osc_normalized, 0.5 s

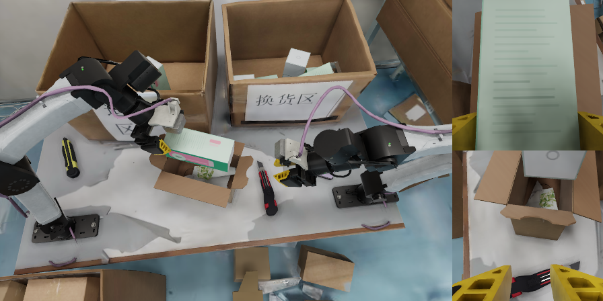R 37 -170 218, 16 76 -63, 98 -21 0, 29. L 146 95 254, -22 -50 -84, -93 37 2, 68. Camera -205 -24 865, 44 -3 -90, -11 -99 -2

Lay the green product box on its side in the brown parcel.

[0.000, 0.000, 0.000, 0.000, 0.000, 0.000, 0.41, -0.022, -0.006, -0.280, 0.115, -0.037, -0.018, -0.06]
